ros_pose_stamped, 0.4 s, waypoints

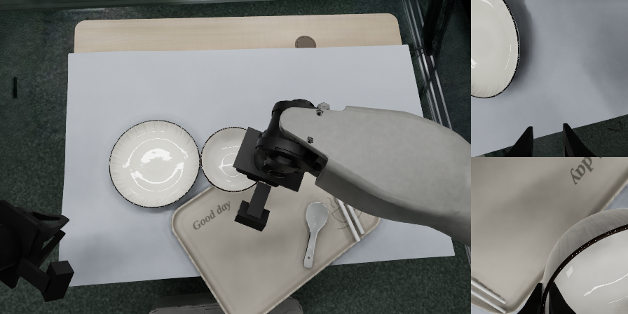R 506 -71 124, 0 -1 -100, 42 91 -1, 5. L 430 269 125, 25 -34 -91, -80 46 -39, 22. Camera 411 21 671, 22 -8 -97, -6 -100 7
right_pose: {position: {x: 0.5063, y: -0.0711, z: 0.1243}, orientation: {x: -0.214, y: -0.977, z: 0.003, w: 0.002}}
right_gripper: {position: 0.0053}
left_pose: {position: {x: 0.4296, y: 0.2688, z: 0.1247}, orientation: {x: -0.474, y: 0.854, z: -0.215, w: 0.027}}
left_gripper: {position: 0.0220}

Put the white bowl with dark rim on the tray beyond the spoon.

right_pose: {position: {x: 0.4884, y: -0.1612, z: 0.1187}, orientation: {x: -0.212, y: -0.977, z: 0.004, w: 0.000}}
right_gripper: {position: 0.0000}
left_pose: {position: {x: 0.4381, y: 0.2197, z: 0.1094}, orientation: {x: -0.466, y: 0.848, z: -0.240, w: 0.078}}
left_gripper: {position: 0.0225}
